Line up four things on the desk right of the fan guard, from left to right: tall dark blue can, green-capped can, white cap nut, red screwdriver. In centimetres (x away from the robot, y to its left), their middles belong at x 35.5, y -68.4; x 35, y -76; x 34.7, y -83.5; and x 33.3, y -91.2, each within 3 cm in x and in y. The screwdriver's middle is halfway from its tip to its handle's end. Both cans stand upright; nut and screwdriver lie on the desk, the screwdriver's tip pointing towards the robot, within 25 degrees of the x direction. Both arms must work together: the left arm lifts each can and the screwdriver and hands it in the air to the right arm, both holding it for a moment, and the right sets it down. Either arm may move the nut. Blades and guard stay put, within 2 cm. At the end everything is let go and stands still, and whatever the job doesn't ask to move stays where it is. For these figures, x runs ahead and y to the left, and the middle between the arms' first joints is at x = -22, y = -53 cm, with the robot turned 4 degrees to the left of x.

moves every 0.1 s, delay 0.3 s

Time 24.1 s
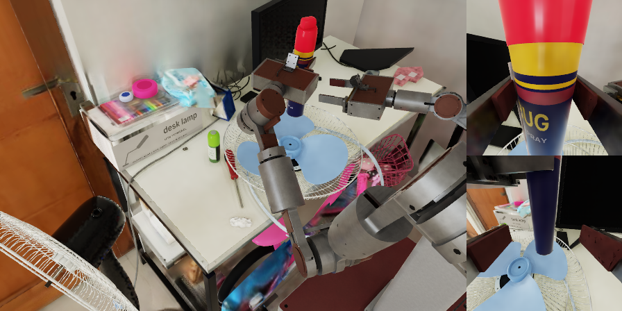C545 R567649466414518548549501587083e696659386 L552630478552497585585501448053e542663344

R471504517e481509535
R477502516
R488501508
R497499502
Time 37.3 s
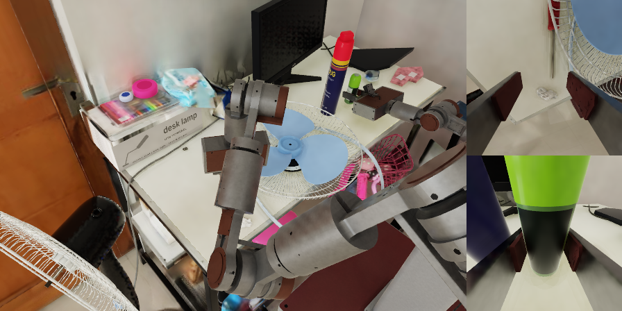C545 R604687518441521578580501560034e708668402 L502680406497599512598501518045e501647328

R498507502 L506529500498499500500
R499506502 L505526501
R499507503 L504521501
R498507503 L502519500
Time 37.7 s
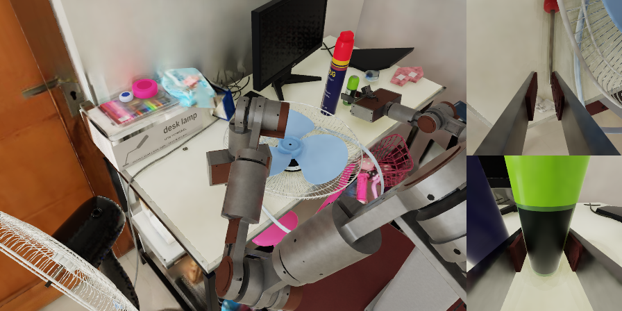C545 R603690519441521578580501560034e707668403 L505694406497600508598501520016e505651325

R499503502 L501510500
R500500500 L500500500
L500500500
L504505494
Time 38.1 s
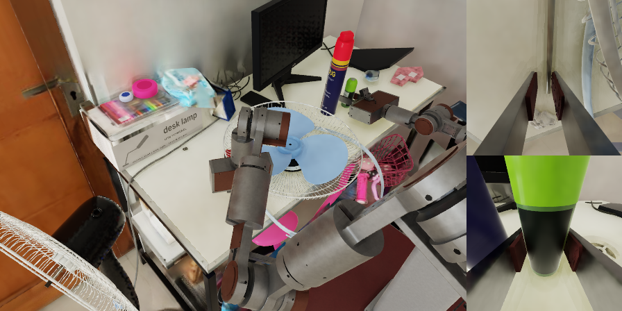C545 R602693520441521578580501560034e706669404 L505699407497600509598501520016e506652325

L501499497
L500498499
hold
hold
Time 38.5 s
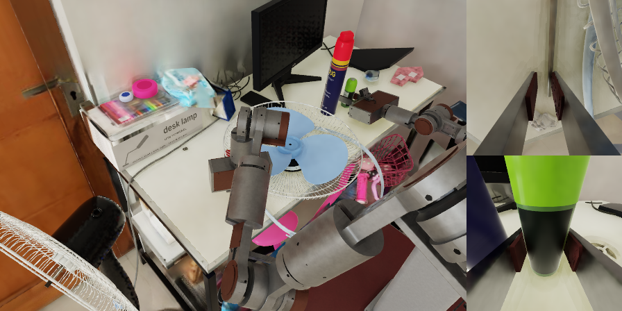C545 R602693520441521578580501560034e706669404 L506699407497600508598501520016e506652325

hold
L502500500
R500501501 L503500500
L502500500
L502500501
L502500501
R500501500 L501501500
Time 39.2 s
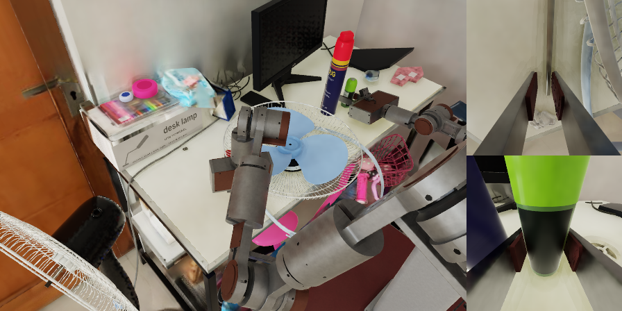C545 R602693520441521578580501560034e706669404 L506699407497600508598501520016e507652325

R500502499 L501502500
L501502500
R500501500 L500502500
L500503500
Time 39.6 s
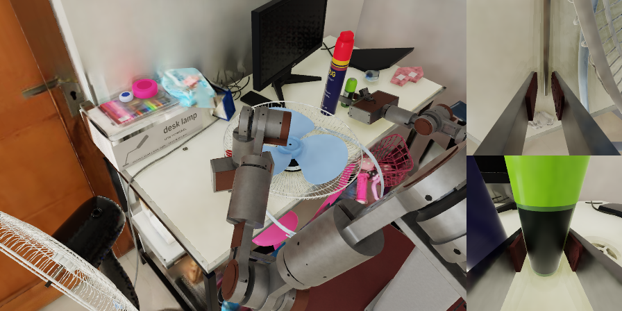C545 R602693520441521578580501560034e706669404 L507699407497600508598501520016e507653325

L500503500
L500500500
R500500500 L500500500
hold
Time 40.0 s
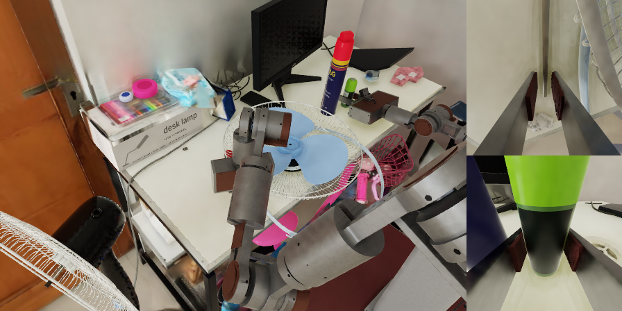C545 R602693520441520578580501560034e706669404 L507700407497600508598501520016e507653325

hold
hold
L500501500
L500502500
L500502500
L500502500
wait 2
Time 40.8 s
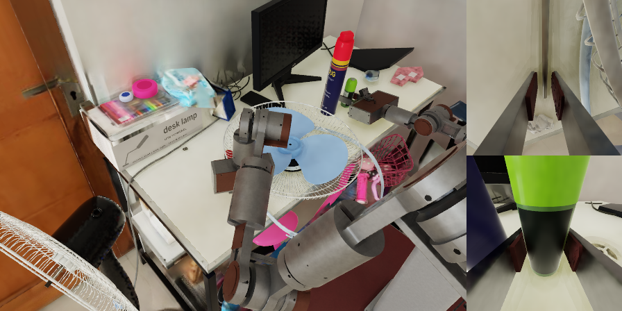C545 R602693520441521578580501560034e706669404 L507700407497600508598501520016e507653325

hold
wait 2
R500500500500500500522 L500501500500500500484
R500500500500500500522 L500500500500500500484
R500500500500500500518 L500500500500500500495
